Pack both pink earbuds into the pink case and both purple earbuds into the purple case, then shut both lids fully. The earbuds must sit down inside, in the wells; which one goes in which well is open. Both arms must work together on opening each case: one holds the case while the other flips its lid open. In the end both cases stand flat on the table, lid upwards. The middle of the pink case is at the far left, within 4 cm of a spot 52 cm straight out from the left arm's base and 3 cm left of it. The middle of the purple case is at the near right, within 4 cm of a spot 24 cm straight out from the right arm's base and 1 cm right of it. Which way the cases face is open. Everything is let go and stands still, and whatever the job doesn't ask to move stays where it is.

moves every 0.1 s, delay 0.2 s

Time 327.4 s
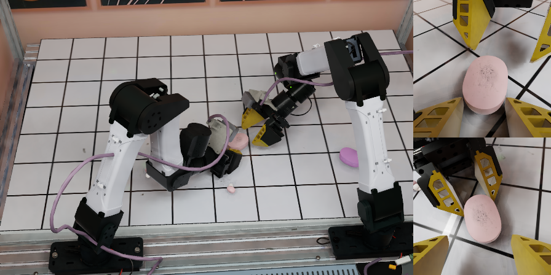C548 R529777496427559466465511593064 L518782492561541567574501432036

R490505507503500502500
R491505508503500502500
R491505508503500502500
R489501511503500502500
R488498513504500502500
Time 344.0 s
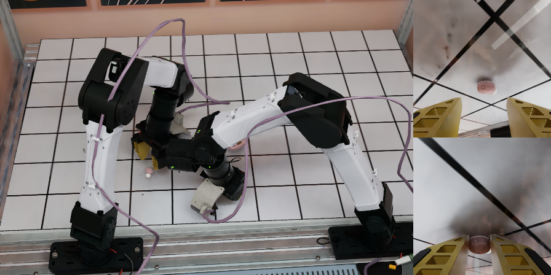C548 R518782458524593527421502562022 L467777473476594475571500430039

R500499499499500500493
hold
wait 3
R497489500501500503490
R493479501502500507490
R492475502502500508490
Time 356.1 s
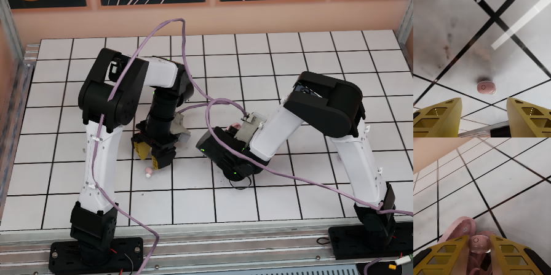C548 R523775497513539591589535472021 L467777473476594475571500430039

R502499500
R502499500501501499490
hold
R501500500500500499504
hold
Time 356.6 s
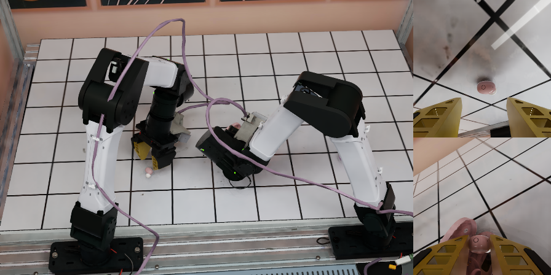C548 R523775497514539591589536471021 L467777473476594475571500430039

R500501500500500500490
R501502501
R502502502500500499504
R502503502
R502504502499500499490
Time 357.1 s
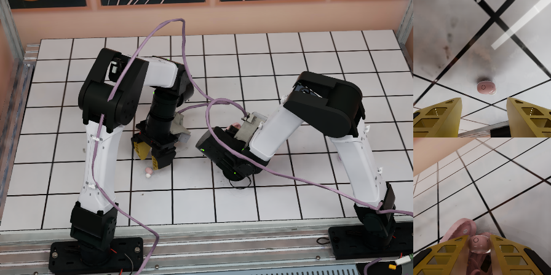C548 R523775497514538591589536471021 L467777473476594475571500430039

R500505501
R500506501499500499504
R499505501
R498502501
R497501501500499500490
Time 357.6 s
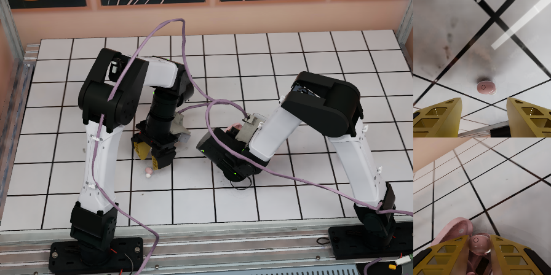C548 R524776497516539591589534470021 L467777473476594475571500430039

R497501501
R498501500500499500504
R497501500
R497501500
R497501500499499501490
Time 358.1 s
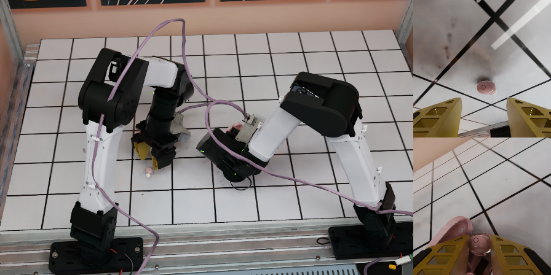C548 R524777497516538591589533470021 L467777473476594475571500430039

R497501500
R497501500499499501504
R497501500
R497500500
R497501500
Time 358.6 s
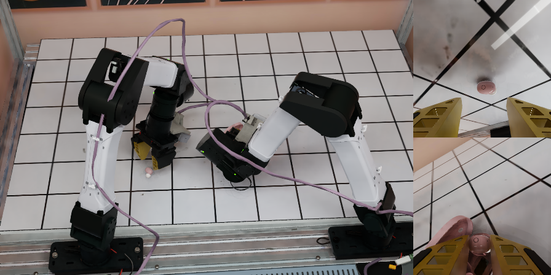C548 R524777497517538591589533470021 L467777473476594475571500430039

R498501500499499501490
R499501500499499500504
hold
hold
hold
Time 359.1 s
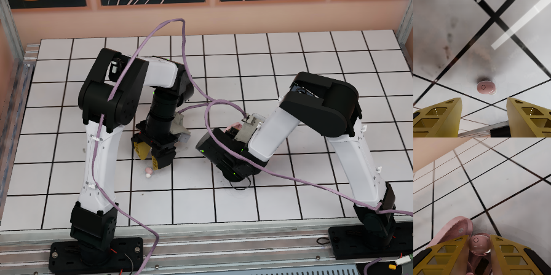C548 R524777497516539591589534470021 L467777473476594475571500430039

R500501500500500500514 L501500500503501499500
R500501499500500500507 L501500500506501498500
L500500500505501498500
L501497499505501498500
L502494502505500498500
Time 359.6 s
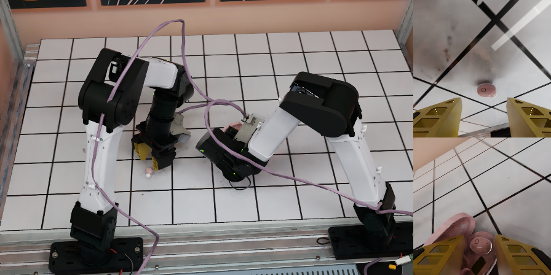C548 R523777497515539591589534470030 L466778473476594476571500430039

L502493501504500498500
R502492497501500501500 L501494500504500498500
R502485494502499503500 L501494500504501498500
R501475486503497505500 L501494500503501499500
R501464480504495507500 L501497501
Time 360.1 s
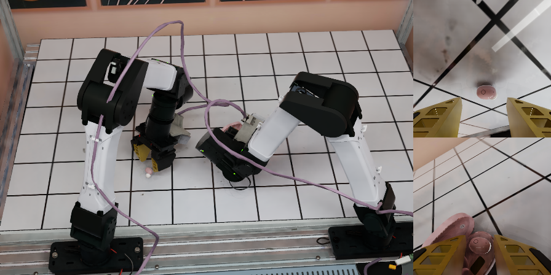C548 R524777497515539591589534470029 L466778473477595478571501430039

R497463484505488506507
R495469491505482504507
R496479499505477500505
R491479503506474499500
R488473507508473500500
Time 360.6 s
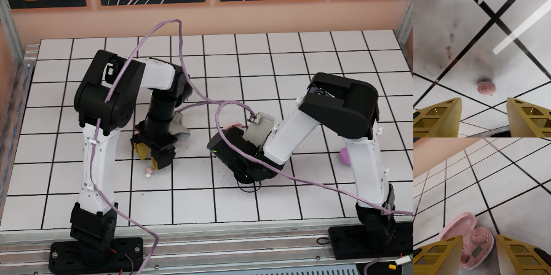C548 R525772492504539592592535482035 L467777474478595480571502430039

R485468508509472502500
R484466507510471502500
R484466506510470502500
R484467505510469502500
R484467504510469501500
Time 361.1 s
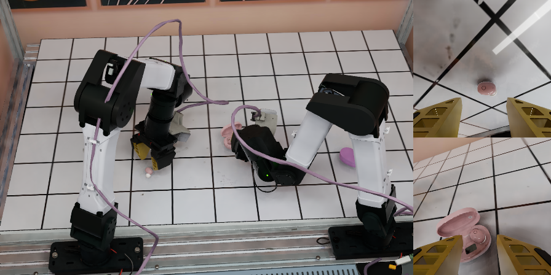C548 R526772494476539589595527514035 L467777474478595480571502430039

R484467503510468501500
R484467501511468501500
R485469500511467501500
R486470498511467500500
R486471496511467500500
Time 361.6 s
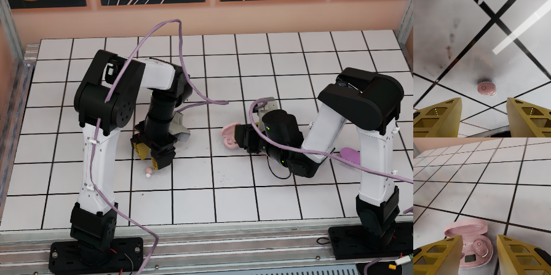C548 R526769497453539580588522541035 L467777474478595480571502430039

R486470495511466499500
R486473495510466498500
R485473497510466498500
R485473497510466498500
R487475495509466497500
